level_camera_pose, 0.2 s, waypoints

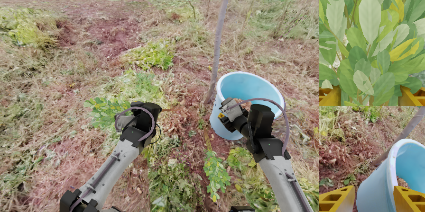R 289 520 468, -18 35 92, 77 -53 35, 41. L -109 542 490, -39 34 86, 0 -93 37, 51. Camera 876, 0 72 69, 100 0 0
R572630367482535592577447535041 L473636373461534586500407537051

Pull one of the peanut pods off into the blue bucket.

R570629368477529593573442536040 L478628375458528586499405531012
